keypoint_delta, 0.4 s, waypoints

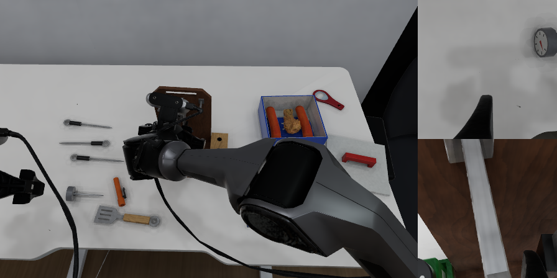R -66 543 392, 19 67 72, 97 1 -26, 25. L -353 475 215, 2 94 34, 100 -1 -4, 80. Camera 634, 0 83 56, 100 0 0

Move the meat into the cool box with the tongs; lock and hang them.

R499516498528495497480495510 L500500500505500500496500500
